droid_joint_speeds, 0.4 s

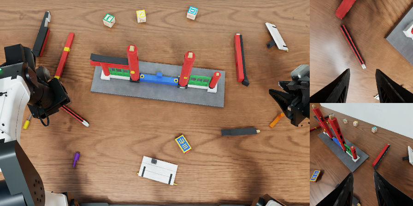R joints -32 74 54 -42 -56 -57, 309 -279 216, 66 55 -50, 64 -77 0, 34. L joints 14 95 65 -56 14 -16, 303 293 98, 14 -20 -97, 50 -83 25, 45. Camera 31 37 885, 33 -1 -94, 1 -100 1

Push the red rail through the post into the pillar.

[0.00, 0.00, 0.01, -0.01, 0.00, 0.00, 0.62, -0.01, 0.37, 0.27, -0.22, -0.03, -0.40, 0.52]
